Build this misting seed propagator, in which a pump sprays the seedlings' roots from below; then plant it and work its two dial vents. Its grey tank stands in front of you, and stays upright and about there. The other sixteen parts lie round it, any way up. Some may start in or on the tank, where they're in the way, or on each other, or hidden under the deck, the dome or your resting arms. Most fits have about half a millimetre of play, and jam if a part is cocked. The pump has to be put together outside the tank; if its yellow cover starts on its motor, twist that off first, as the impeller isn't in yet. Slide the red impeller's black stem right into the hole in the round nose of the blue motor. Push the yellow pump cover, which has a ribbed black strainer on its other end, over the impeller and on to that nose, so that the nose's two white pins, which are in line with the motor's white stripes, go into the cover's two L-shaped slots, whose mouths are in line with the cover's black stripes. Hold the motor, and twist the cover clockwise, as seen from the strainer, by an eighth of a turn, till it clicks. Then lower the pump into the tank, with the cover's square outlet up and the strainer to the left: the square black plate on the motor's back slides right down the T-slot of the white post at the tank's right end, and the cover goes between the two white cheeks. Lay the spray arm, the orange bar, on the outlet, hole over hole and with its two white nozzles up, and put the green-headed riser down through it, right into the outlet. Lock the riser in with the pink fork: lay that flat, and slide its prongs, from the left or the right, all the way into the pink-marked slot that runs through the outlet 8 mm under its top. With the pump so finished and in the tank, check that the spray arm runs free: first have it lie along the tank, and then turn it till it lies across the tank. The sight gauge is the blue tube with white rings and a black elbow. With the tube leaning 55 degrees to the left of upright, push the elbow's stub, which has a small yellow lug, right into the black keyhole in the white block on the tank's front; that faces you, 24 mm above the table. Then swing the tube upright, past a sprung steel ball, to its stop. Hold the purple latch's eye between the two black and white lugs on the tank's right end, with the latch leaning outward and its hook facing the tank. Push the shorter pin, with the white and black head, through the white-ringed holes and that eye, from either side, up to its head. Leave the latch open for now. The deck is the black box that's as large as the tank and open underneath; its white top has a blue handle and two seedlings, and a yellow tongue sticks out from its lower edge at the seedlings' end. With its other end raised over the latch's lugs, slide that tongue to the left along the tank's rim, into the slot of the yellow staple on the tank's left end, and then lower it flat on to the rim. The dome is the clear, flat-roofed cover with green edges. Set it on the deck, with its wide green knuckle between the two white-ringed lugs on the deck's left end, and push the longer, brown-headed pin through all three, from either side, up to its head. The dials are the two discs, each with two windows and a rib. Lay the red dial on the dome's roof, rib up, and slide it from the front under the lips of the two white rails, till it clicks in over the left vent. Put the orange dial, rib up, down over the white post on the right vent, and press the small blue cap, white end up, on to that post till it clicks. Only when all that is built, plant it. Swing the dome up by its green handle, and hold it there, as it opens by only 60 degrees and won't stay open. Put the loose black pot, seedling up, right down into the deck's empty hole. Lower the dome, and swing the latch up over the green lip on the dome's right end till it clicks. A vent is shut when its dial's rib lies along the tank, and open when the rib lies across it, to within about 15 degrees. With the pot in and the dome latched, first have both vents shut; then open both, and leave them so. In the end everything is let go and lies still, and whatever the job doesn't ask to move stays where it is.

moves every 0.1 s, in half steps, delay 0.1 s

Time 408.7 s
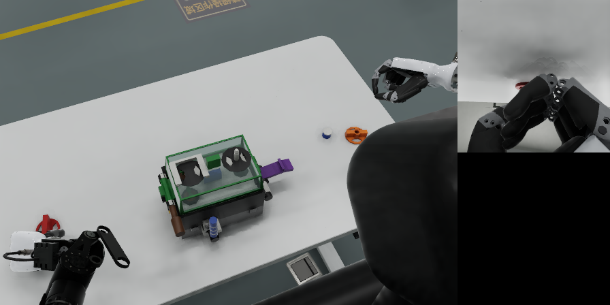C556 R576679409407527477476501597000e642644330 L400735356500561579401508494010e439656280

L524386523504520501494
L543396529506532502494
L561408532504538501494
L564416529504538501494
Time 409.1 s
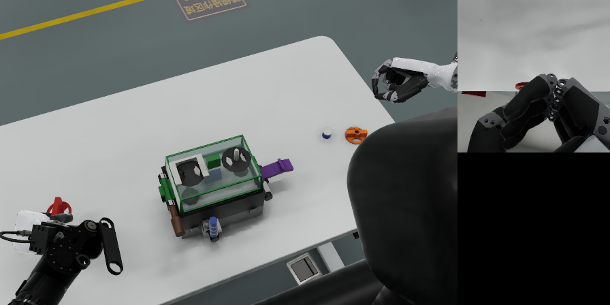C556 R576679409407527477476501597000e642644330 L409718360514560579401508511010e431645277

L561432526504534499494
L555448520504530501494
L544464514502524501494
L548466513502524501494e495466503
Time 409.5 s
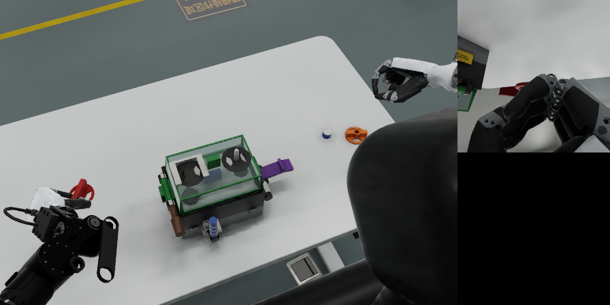C556 R576679409407527477476501597000e642644330 L422707365533559574406509534010e428636275

L555466513502528501494e497462503
L547462517504524501494
L546466513504524501494
L556470508502528501494
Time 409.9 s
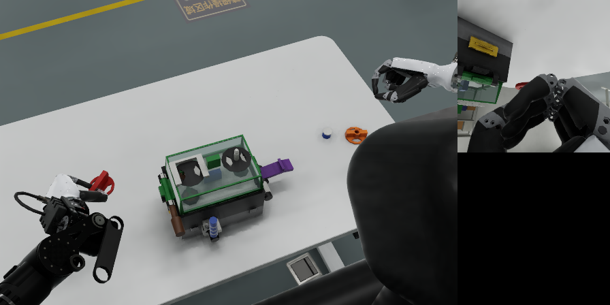C556 R576679409407527477476501597000e642644330 L435702367547559566415509552010e427630275

L548472507502524501494
L548470507502524501494
L558468504502528501494e501468504
L549470505504524501494e503468505
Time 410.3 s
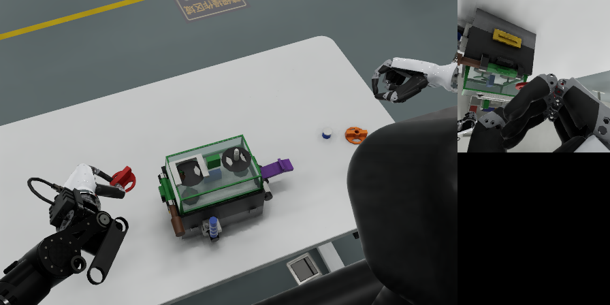C556 R576679409407527477476501597000e642644330 L447698367559558555427510568010e427627275

L548464507504526501494
L558466502502530501494
L548472501502524501494
L551478498504524501494
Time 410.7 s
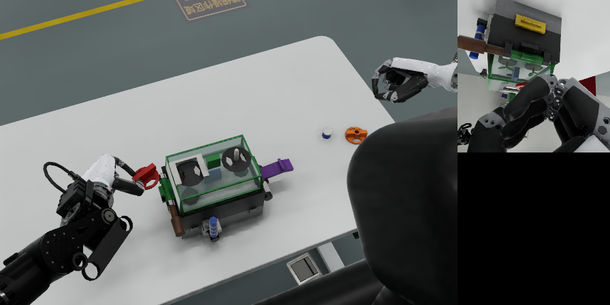C556 R576679409407527477476501597000e642644330 L458692367569558544441510580010e428623276

L561484494503530503494
L548490494501524503494e505484510
L543496497502520501494e506486513
L543494497502522501494
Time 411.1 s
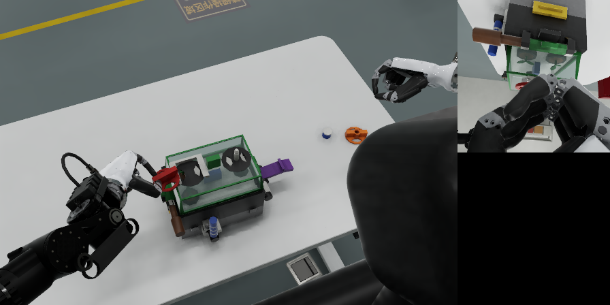C556 R576679409407527477476501597000e642644330 L467691366575558532455509589010e428621277

L542498495502520501494
L533500496502516501494
L522502497500510500494
L515502499499508502494
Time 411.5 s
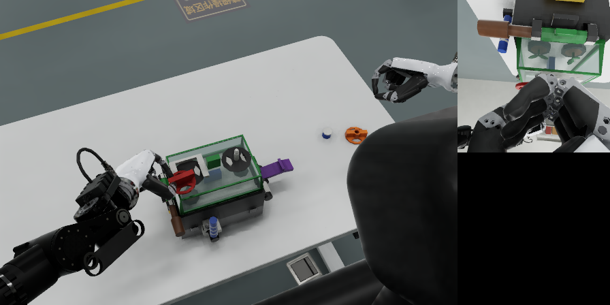C556 R576679409407527477476501597000e642644330 L474692365578558523466509594010e429621279

L515500499501508503494
L515498499502508501494
L513500498502506501494
L511500499502506501494
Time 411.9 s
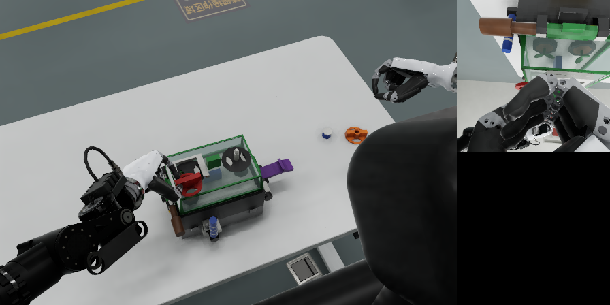C556 R576679409407527477476501597000e642644330 L477692364578559520470508595010e429621280

L511500499500506500494
L511502499500506500494
L509500499
L504500499
